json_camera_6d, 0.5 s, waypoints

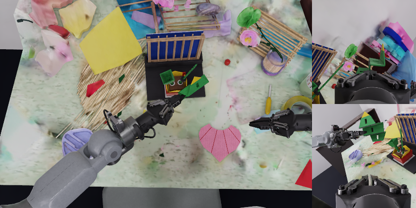R 292 61 1102, -89 6 46, 32 -65 70, 9. L 86 -29 1106, 80 -56 21, 51 46 -73, 2. Camera 1326, 0 -28 -96
{"right": {"position": [0.292, 0.061, 1.102], "rotation": [-0.334, -0.762, -0.555, 0.316, -0.646, 0.695], "gripper": 0.009}, "left": {"position": [0.086, -0.029, 1.106], "rotation": [-0.314, -0.687, -0.656, 0.509, 0.461, -0.727], "gripper": 0.002}}

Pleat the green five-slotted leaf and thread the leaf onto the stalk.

{"right": {"position": [0.350, 0.052, 1.102], "rotation": [-0.293, -0.784, -0.547, 0.429, -0.619, 0.658], "gripper": 0.009}, "left": {"position": [0.108, -0.061, 1.103], "rotation": [-0.371, -0.658, -0.655, 0.615, 0.354, -0.705], "gripper": 0.000}}
